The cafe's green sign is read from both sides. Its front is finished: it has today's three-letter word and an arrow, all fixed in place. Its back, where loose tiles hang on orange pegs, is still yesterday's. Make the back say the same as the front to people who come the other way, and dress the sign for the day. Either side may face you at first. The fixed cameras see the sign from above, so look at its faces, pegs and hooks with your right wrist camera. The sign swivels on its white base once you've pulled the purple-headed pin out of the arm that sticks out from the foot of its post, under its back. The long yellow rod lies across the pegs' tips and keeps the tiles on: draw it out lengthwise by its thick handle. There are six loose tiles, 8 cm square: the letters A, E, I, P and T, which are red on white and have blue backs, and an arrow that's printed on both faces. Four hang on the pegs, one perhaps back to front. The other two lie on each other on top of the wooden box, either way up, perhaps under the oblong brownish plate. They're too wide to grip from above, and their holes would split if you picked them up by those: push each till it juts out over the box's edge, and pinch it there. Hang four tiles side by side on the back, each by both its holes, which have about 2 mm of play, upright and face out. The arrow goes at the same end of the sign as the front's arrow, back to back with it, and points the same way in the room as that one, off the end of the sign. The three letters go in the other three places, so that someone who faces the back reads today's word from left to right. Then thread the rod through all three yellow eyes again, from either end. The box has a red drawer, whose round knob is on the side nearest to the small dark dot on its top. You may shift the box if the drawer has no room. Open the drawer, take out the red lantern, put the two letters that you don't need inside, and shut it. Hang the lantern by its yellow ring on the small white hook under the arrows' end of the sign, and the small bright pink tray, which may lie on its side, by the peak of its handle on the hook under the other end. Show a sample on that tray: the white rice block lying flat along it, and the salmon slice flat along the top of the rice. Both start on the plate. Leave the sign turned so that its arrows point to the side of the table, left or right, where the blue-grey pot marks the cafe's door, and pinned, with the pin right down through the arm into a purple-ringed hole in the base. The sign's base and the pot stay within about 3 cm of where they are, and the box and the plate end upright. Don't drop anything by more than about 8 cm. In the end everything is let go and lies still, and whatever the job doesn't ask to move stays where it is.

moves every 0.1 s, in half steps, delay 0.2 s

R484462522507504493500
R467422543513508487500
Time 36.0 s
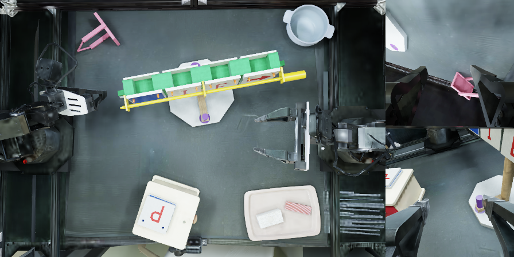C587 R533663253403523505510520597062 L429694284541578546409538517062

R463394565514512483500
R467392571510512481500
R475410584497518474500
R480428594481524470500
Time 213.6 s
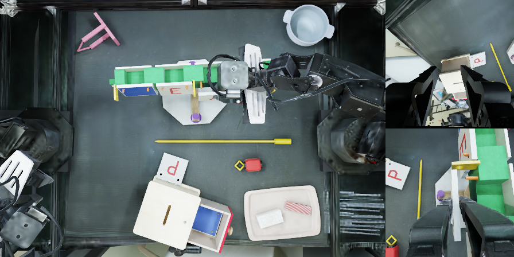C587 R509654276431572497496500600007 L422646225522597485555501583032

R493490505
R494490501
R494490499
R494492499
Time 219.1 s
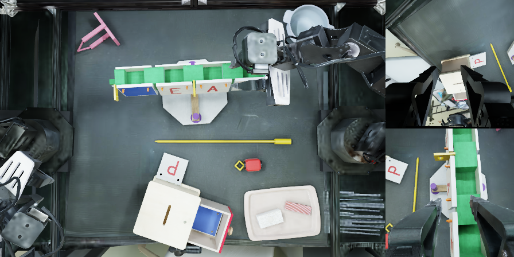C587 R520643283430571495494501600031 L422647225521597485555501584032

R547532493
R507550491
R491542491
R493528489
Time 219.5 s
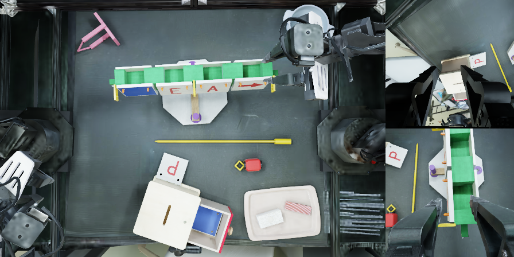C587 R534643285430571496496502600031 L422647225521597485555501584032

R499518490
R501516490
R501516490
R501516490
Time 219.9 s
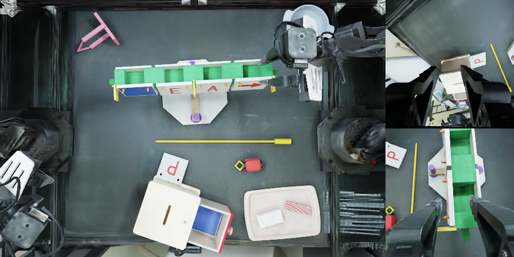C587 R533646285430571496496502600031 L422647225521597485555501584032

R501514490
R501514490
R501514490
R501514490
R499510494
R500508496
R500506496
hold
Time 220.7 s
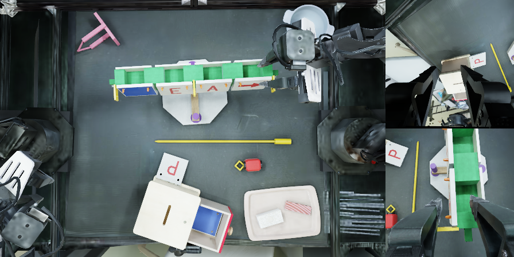C587 R533647284430571494495503600031 L422647225521597485555501584032

hold
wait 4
R494510499
R488520499502500500500
R486524499
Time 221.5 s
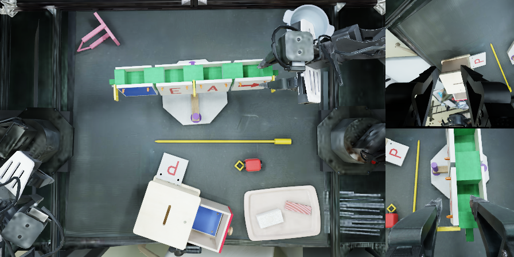C587 R533648283430571494495504600031 L422647225521597485555501584032

R490520499
R492518501
R492516501
R492516499
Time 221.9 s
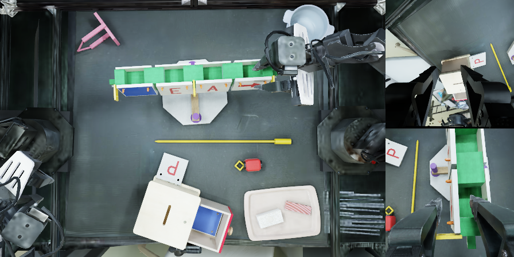C587 R531651283430571494495503600031 L422647225521597485555501584032

R492516499
R494514499
R496510502
R498504500
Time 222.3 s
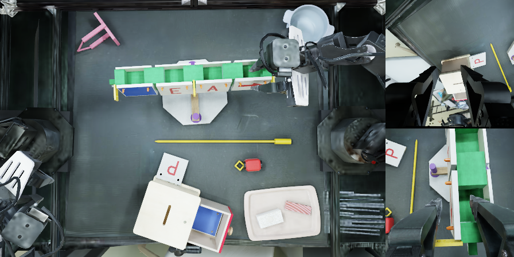C587 R529654283430571494495503600031 L422647225521597485555501584032

hold
hold
R500500500500500500468
R500500500500500500468
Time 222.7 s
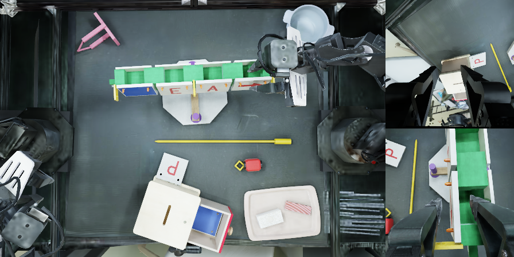C587 R529654283430571494495503600031 L422647225521597485555501584032

R500500500500500500482
R500500500500500500494
R500500500500500500494
R500500500500500500494
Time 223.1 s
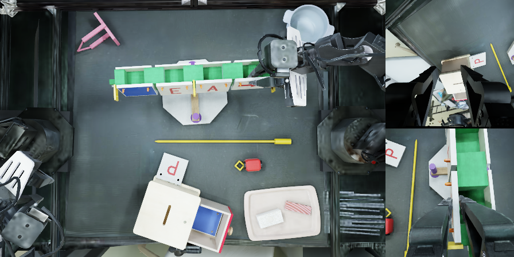C587 R529654283430571494495503600007 L422647225521597485555501584032

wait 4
R500500496 L540490504501476490500
R501498488 L578478506504454478500
R502498480 L604466509505444468500
R503498472 L612460510506444464500
R502496464 L616458508504446460500
R500496458 L618456508503448456500
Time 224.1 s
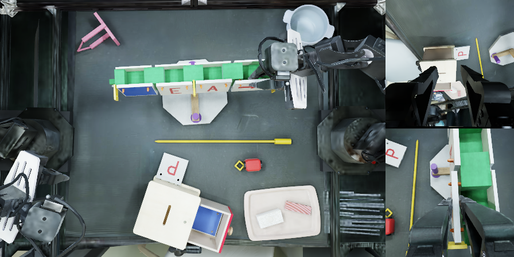C587 R529654281430571495495503600007 L434644226534594496529494595032

R499494452498502500494 L618452508501450454500
R497490447496504502494 L620448508501452452500
R485484448477516504494 L622444509502456446500
R477478451459526508494 L622442505504460444500
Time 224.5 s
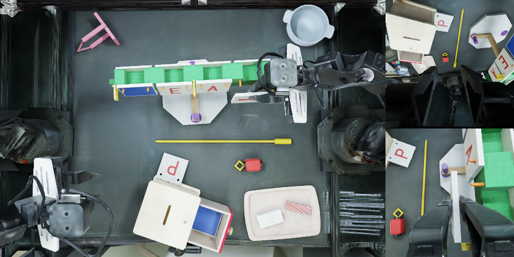C587 R529654273431572494496505600007 L455639228555583513492490599032

R472474457447534509494 L622438503504464440500
R470474457441534508494 L622436503504466438500
R470474457439534506494 L580450502502480458500
R472476459437532506494 L536466502504494478500
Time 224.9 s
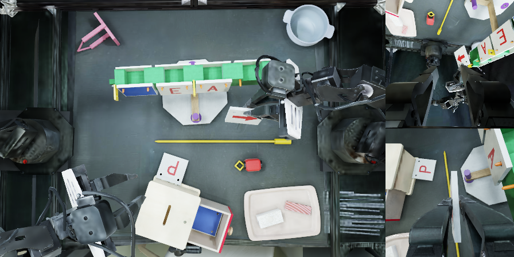C587 R525651264427567488512531594007 L476632229572562531463497593032

R472476459437530504494 L510476505503500490500
R472478461438530500494 L502480504501500494500
R472478461436530497494 L502482504
R472478461438528498494 L500482504
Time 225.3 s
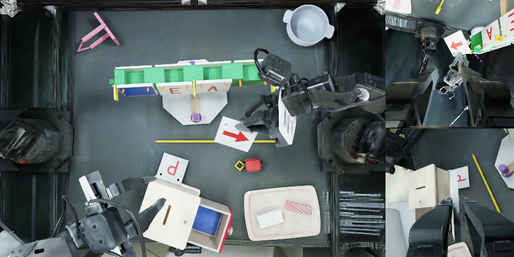C587 R520647257422558478529565570007 L484629228577552536458500591032

R474478463436528495494 L500484502
R474478463436526495494 L500484504
R475480465436524493494 L500484504
R477482467437524491494 L500484504
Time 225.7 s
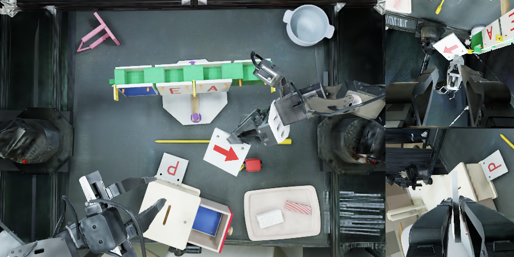C587 R515643249418550471541586532007 L484629228577552536458500591032

R479486470437524487494 L500484504
R479488472437522487494 L500484504
R480492476437522485494 L500484504
R480494480435522485494 L500486504
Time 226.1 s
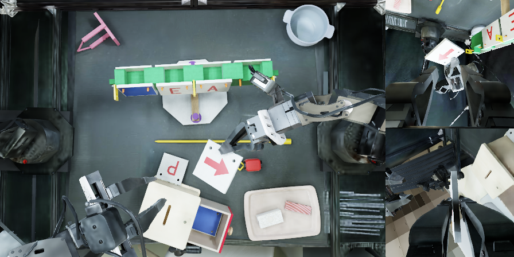C587 R511640243416542465549587487007 L484628228578552536458500591032

R482496484435522483494 L500490504
R482498484435522483494 L498492502
R483500486436522481494 L498492502
R483500486436520481494 L498492502
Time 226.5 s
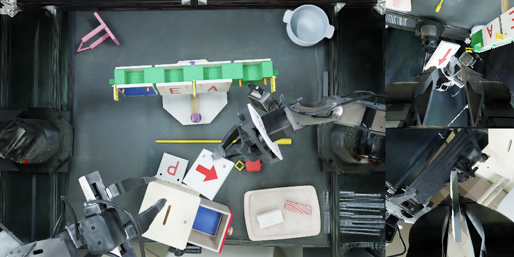C587 R507639240415535462552567447007 L484628228578551536458500591032

R483504488438518481494 L498492504
R483504490436518481494 L498492504
R483506488436518479494 L498492504
R483504488436518479494 L498492502
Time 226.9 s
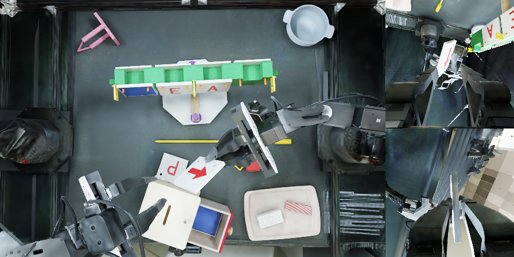C587 R504639238413530460549533419007 L484628228578551536458500591032

R489502493459510488494 L498492502
R496500496483504494494 L498494502
L498492504
L500494502
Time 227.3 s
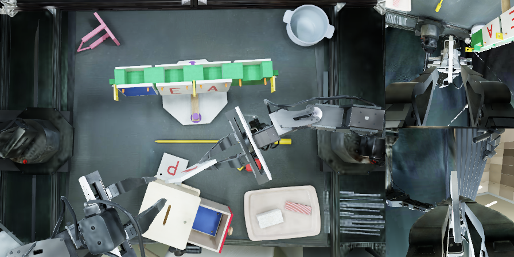C587 R501640236412526459542501409007 L484627228578551536458500591032

L498494502
L498494502
R502496498 L498494502
L498494502
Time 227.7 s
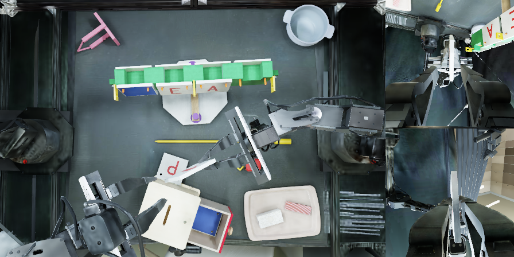C587 R501640236412526460542499409007 L484627228578551536458500591032

L498494502
L498494502
L498494502
L498494502
L498494502
L498494502
L498494502
L498494502
L500496502
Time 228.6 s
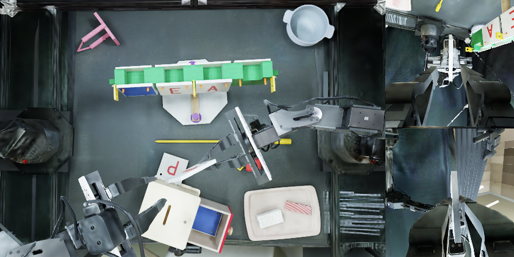C587 R501640236413526459542499409007 L484627229578551536458501591032

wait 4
L512510505500502498500
L521520510
L519524514502500498500
L519528514
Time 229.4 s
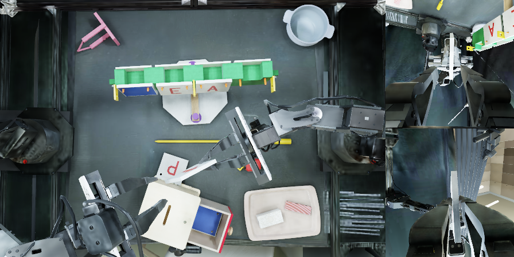C587 R501640236413526459542499409007 L485627229579550535459502591032

L519530510
L519532510
L514530505
L512528505
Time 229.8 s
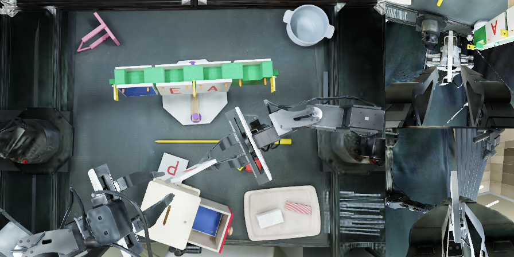C587 R501640236413526459542499409007 L488628231581548534459503591032

L514528505
L516528506
L515528508
L513526507
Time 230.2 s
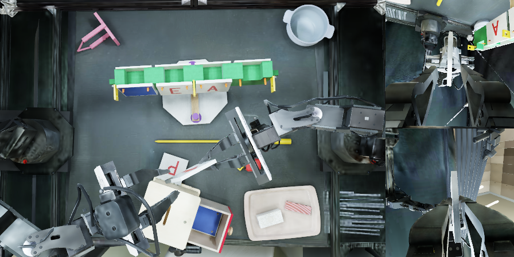C587 R501640236413526459542499409007 L490629232581548535459503591032

L510524505
L506522501
L504522500
L502520500
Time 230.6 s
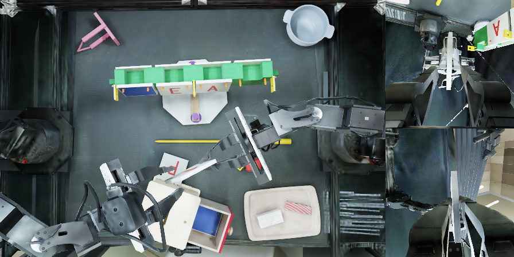C587 R501640236413526459542499409007 L492630233580548535459503591032

L502520500
L502520502
L502520502
L502520502
L502520502
L502520500
L502516500
L502510500
L500508502
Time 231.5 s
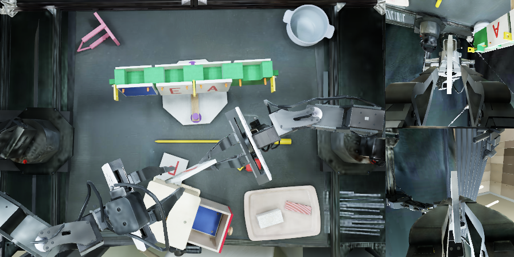C587 R501640236413526459542499409007 L492632233580549535459502591032

L500508502
L500508500
L500506500
L500506500
L500506502
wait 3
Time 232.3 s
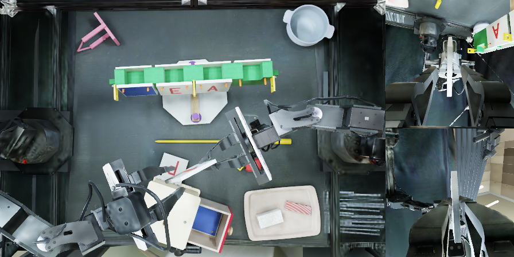C587 R501640236413526459542499409007 L492633233580549535459501591032

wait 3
L500500500500500500468
L500500500500500500468
L500500500500500500482
L502498500500500500494
L500500500500500500494
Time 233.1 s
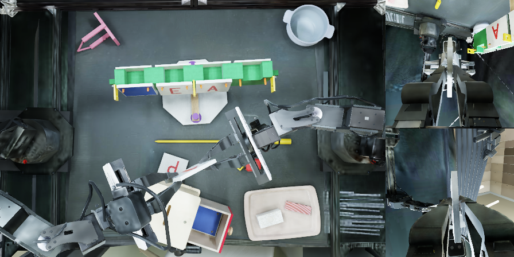C587 R501640236412526459542499409007 L492633233579549535459501591007

L500500500500500500494
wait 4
R498500500500500502526
R500500500500500502526
R500500500500500500518
R500504500
R500504500
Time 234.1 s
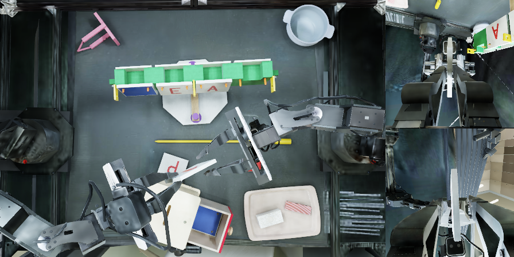C587 R501640236412525459542499409029 L492633233579549535459501591007

hold
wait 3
R525518511
R550534523
R542530524516494504500
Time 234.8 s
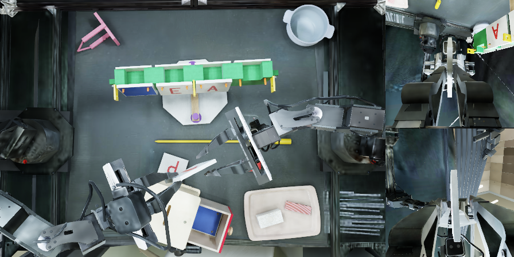C587 R502640236413525459543500409031 L492633233579549535459501591007

R520516520531490507500
R495496508549482513500
R478482502560478518500
R465476504566476521500 L490500495521514508494
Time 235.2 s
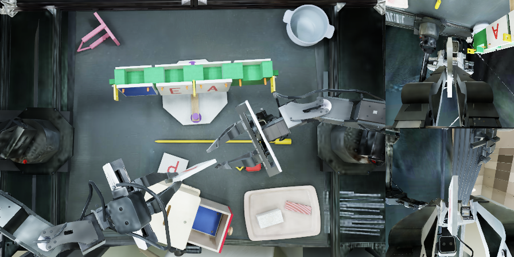C587 R507642239413527458547513412031 L492633233579549535459501591007

R463478508566476521500 L481500492543526514494
R463482510568474521500 L473496489556534520494
R462486514568474519500 L467488485558536518494
R462492520568472519500 L465484484558536518494
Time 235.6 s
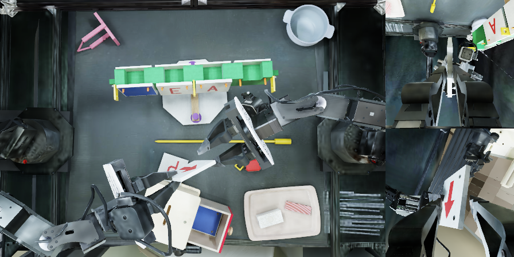C587 R503639240415532458553546429031 L491634233579549536465488593007

R463494526569472517500 L465484486558536518494
R462498534569472517500 L467486487558536518494
R461500542569474517500 L467486487559534516494
R463502548569474515500 L467486487559534516494
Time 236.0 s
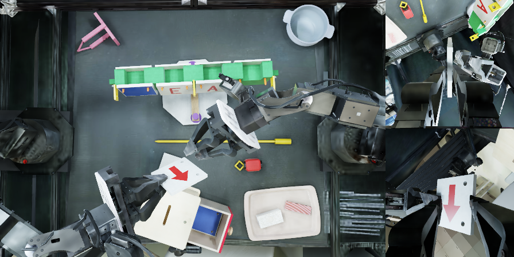C587 R496637243419541458555578470031 L486633231581546536493446584007

R463502548569472515500 L467488485558534518494
R462504552569470515500 L469488487558534518494
R462506554569470513500 L469488485559534516494
R464504557569470511500 L469488485559532516494
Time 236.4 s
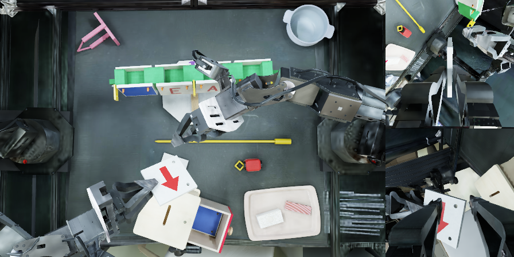C587 R489637250422550463548586516031 L481632229583543535518419557007

R466502559569470511500 L469488485559532516494
R466504559569470511500 L469488487559530516494
R466504561569470509500 L469488487559530516494
R465502563568468507500 L469490485561530514494
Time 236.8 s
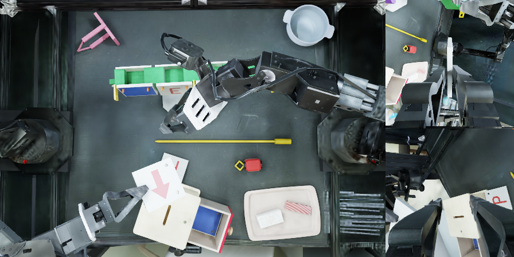C587 R483639258425559470535573559031 L477631227585540534536408517007

R465502565568468505500 L469492485561530514494
R465502567568468503500 L469492485561530514494
R465502567566466503500 L471490485561530514494
R465504563560470502500 L471492487561528514494
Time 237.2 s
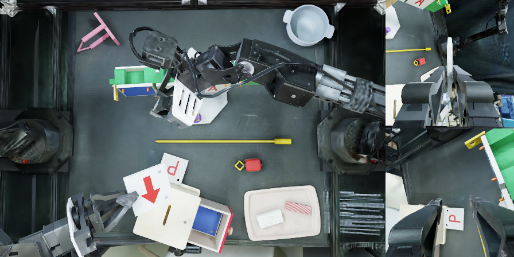C587 R477641268428567481516543589031 L472630225588536532545415473007

R466506559556472502500 L471494485563528513494
R468522539536484502500 L471492485561528512494
R468534521518494502500 L471494487563528513494
R477522508506498503500 L481494490540518506494
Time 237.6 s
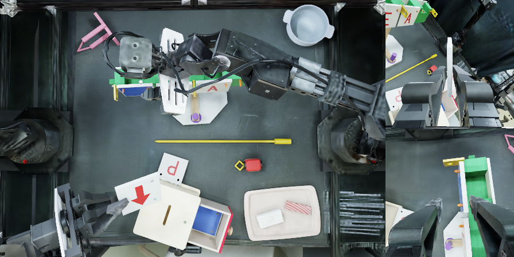C587 R470644278431572492497509600031 L468630222590532530544438435007

R490504503 L488496495516508502494
R496490500 L494496497
R498486498 L496496498
R498484500 L496498498
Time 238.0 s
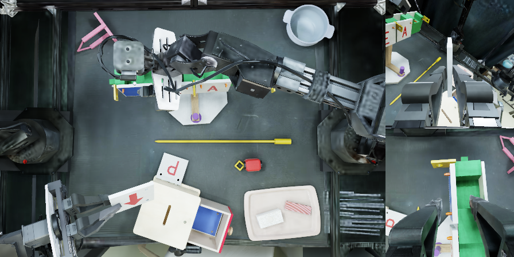C587 R468649280432573494496505600031 L465629221591530528539456419007

R498484500 L496498496
R498486498 L496498496
R498488500 L496498496
R498486498 L496498496
R498488500 L496498498
R498488498 L496498496
R498490498 L496498498
R498488498
R498490498
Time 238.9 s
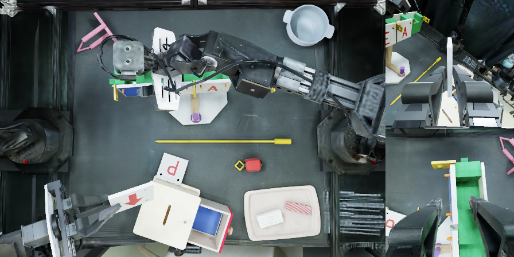C587 R467649280432573494496504600031 L465629221591530527539456419007

R500488498
R498488498
R498490498
R500488498
R500490498
R498490498
R498490500
R500492498
R500490498
R498492498
R500492498
R492500497
R486510497502502502500
R484516494
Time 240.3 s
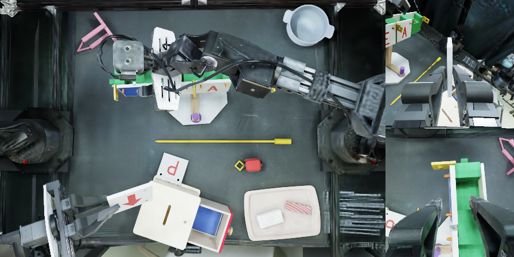C587 R467648280432573494496504600031 L465629221592530527538456419007

R487514493
R489514493
R490514497
R492514499
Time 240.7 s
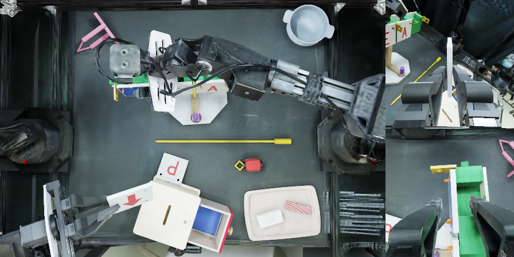C587 R465651280431572495496503600031 L465629221592530527538456419007

R492514497
R492512495
R495510493
R499506494
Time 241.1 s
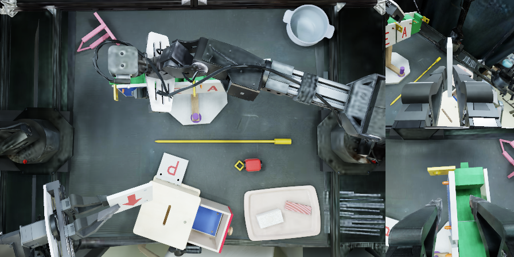C587 R463653280431572495496503600031 L465629221592530527538456418007

R500502496
R501502494
R501500494
R501500494
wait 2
R500502496
hold
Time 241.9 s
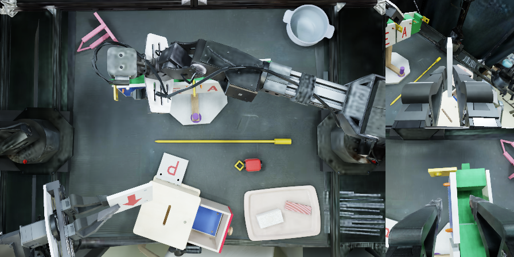C587 R463654280431572495496503600031 L465629221592530527538456418007

hold
hold
hold
hold
